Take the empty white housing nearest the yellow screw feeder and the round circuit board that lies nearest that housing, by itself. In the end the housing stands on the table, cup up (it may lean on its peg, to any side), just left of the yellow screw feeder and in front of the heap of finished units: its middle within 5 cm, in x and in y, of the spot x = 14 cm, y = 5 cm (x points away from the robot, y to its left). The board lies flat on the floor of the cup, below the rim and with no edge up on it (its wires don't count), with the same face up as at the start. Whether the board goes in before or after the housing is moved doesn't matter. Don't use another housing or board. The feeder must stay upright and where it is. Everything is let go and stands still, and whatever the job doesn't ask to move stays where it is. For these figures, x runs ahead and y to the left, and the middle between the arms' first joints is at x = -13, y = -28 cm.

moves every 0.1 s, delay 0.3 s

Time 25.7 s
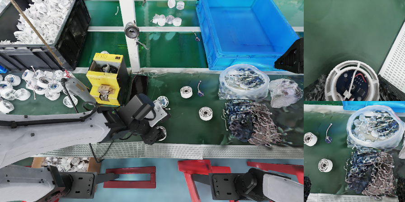C563 R587562309498588548600501501094 L508633285562578503549464420052

L498504498499500501495
L498504498499500501495
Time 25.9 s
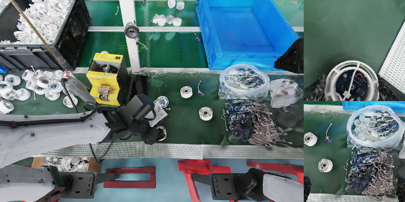C563 R587562309498588548600501501094 L508633285562578503549464420051

L498504498499500501505
L498504498
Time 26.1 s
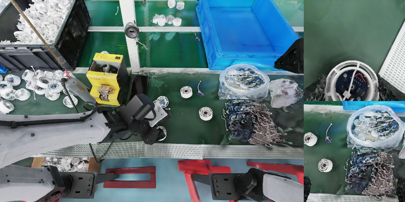C563 R587562309498588548600501501094 L508633285562578503549464420051

L498504498
L498504498
L498504498
L498504498
L498504498
L498504498
L498504498
L498504498
L498504498
L498504498
L490482495
L483460491500500502500
L471441491503499504500
L465425494508498504500
L461421499512497506500
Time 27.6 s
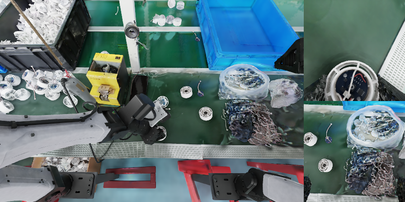C563 R587562309498588548600501501094 L507633284561579502549464421051

L457425501512497508500
L450432500512496511500
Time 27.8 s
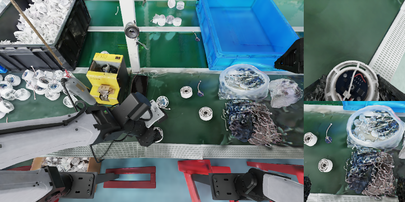C563 R587562309498588548600501501094 L503626282560580503550465421051

L444436498512496512500
L438440495512495512500
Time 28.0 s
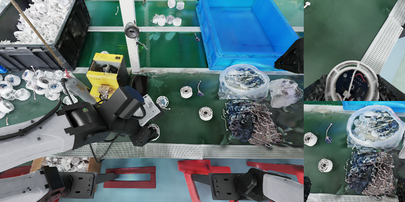C563 R587562309498588548600501501094 L499613282560580509551471419051

L434441493512495511500
L428447489510492510500
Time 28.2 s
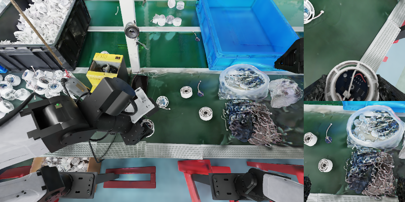C563 R587562309498588548600501501094 L494603283557581515553477419051

L424452486507490509500
L428463484505490507500
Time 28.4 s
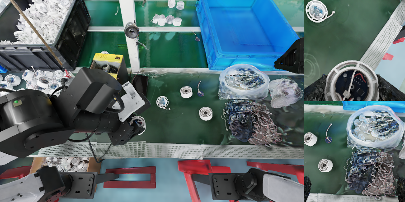C563 R587562309498588548600501501094 L487595282553582520556483419051

L434472482504491506500
L441478481503492506500
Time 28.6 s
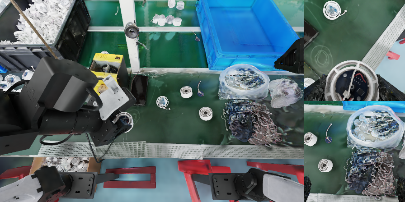C563 R587562309498588548600501501094 L478587282550583526560489421051

L457483483502495505500
L458484485503496503500
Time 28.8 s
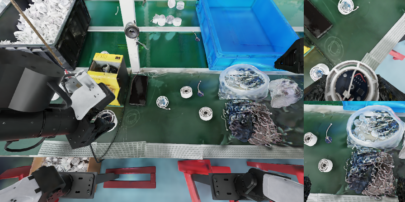C563 R587562309498588548600501501094 L468582281546583531565492425051

L454486487504495503500
L448485487505494502500
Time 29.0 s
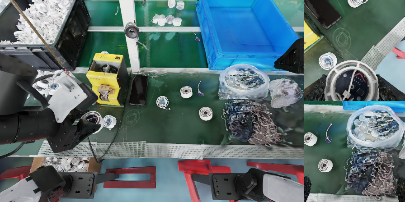C563 R587562309498588548600501501094 L460580279542584534569494428051

L464485483505499500500
L470489484502498498500
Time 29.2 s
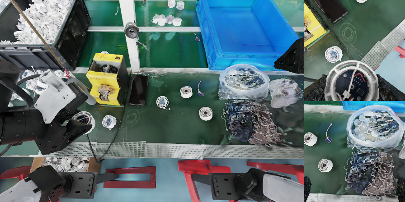C563 R587562309498588548600501501094 L454579279538585536573496432051

L471495486500495497500
L471495489500493496500
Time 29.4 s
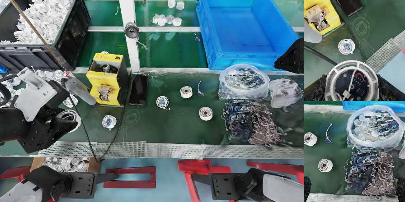C563 R587562309498588548600501501094 L445579280532586540579499439051

L474500491501494496500
L478505494500494496500
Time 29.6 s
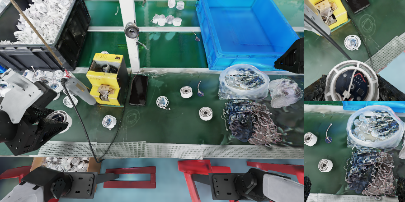C563 R587562309498588548600501501094 L439578280530586542582499443051

L480508496499494495500
L480515500498493495500
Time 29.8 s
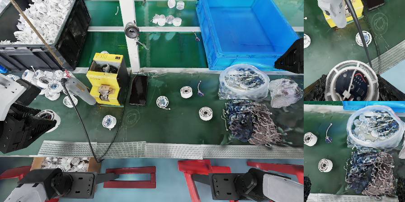C563 R587562309498588548600501501094 L432579280526586545588498452051

L480518503498491494500
L484515504499491495500
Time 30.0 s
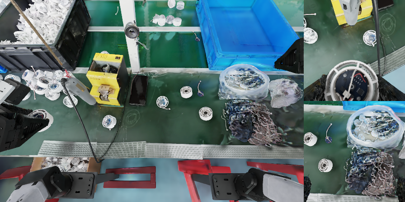C563 R587562309498588548600501501094 L426580281523586546591498459051

L485516511501491496500
L485518516502490497500
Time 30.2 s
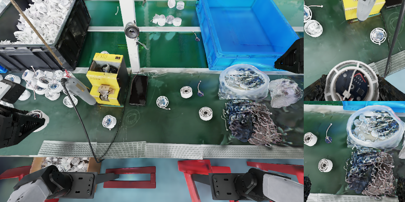C563 R587562309498588548600501501094 L421583281522587545594495465051

L486518515502490497500
L488521518502492496500
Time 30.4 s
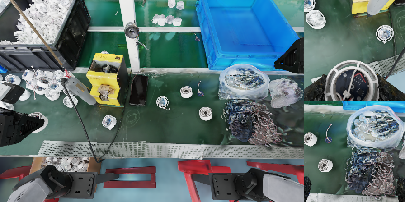C563 R587562309498588548600501501094 L418587282521588543596491472051

L491524520502494496500
L493530522501496495500
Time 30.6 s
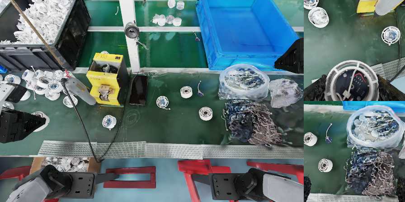C563 R587562309498588548600501501094 L415592284520589542596489476051

L496518517502497496500
L499518519503498497500
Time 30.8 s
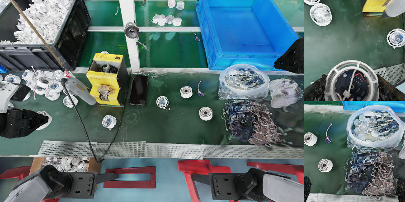C563 R587562309498588548600501501094 L413597287521589540597486480051

L502520520503499497500
L505529521501499495500
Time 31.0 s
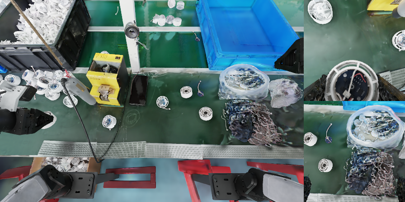C563 R587562309498588548600501501094 L412604290523590538597483482051

L504520517501499495500
L503519519503498496500
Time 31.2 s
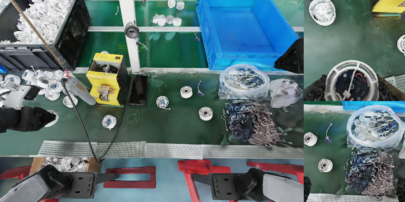C563 R587562309498588548600501501094 L411607292523590538597482483051

L503520521503499496500
L506525520502499495500
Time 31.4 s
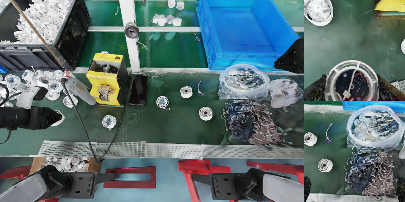C563 R587562309498588548600501501094 L411614294526590535596479484051

L505520517502499495500
L504513514504499497500
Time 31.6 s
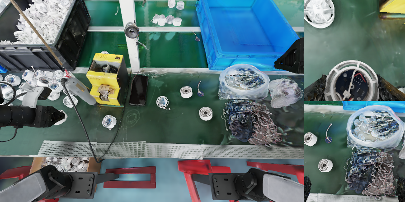C563 R587562309498588548600501501094 L411618297526590534596478485051

L503509513505499498500
L505509509504500498500
